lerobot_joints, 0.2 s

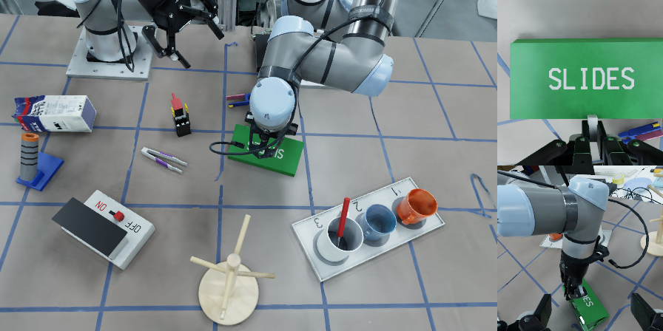R joints 95 -116 137 -150 -52 -18, 363 -39 328, 43 66 -62, 67 -69 -27, 88. L joints -107 -109 -105 -85 91 0, 364 125 93, -47 15 -87, -29 -96 0, 11. Camera 881 -1 772, -51 8 -86, 2 100 8
{"right_j1.pos": 95.5, "right_j2.pos": -116.1, "right_j3.pos": 136.8, "right_j4.pos": -150.2, "right_j5.pos": -51.8, "right_j6.pos": -17.6, "right_grip.pos": 100, "left_j1.pos": -106.8, "left_j2.pos": -108.7, "left_j3.pos": -104.7, "left_j4.pos": -85.2, "left_j5.pos": 90.5, "left_j6.pos": 0.1, "left_grip.pos": 12}

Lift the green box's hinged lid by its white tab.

{"right_j1.pos": 95.5, "right_j2.pos": -116.1, "right_j3.pos": 136.8, "right_j4.pos": -150.2, "right_j5.pos": -51.8, "right_j6.pos": -17.6, "right_grip.pos": 100, "left_j1.pos": -106.7, "left_j2.pos": -116.0, "left_j3.pos": -94.0, "left_j4.pos": -98.7, "left_j5.pos": 90.4, "left_j6.pos": 0.0, "left_grip.pos": 0}
